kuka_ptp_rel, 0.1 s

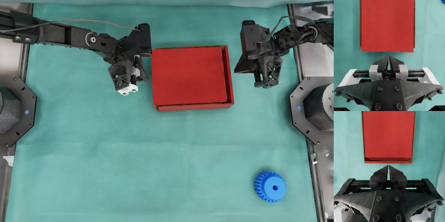R joints -34 -16 57 32 31 -61, 108 -209 85, -2 44 -90, 100 5 0, 0. L joints 21 10 37 -54 21 62, 97 60 54, -10 -55 -83, -98 -7 16, 0. Camera -140 10 680, 21 -2 -98, -1 -100 2

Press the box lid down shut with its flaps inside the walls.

R: PTP_REL {A1 0.13, A2 1.23, A3 0.36, A4 2.08, A5 -1.35, A6 -2.41}
